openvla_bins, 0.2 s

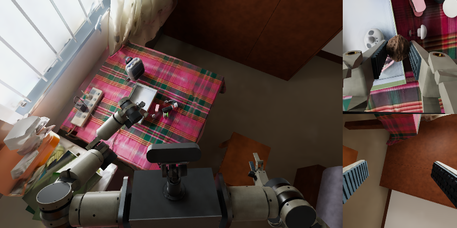R 447 239 1146, -3 -72 69, -1 -69 -73, 76. L -166 -7 1263, 16 15 97, 82 53 -22, 28. Camera 1248, 1 -36 -93

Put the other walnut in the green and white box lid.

128 128 128 128 128 128 255 73 101 140 138 122 115 0
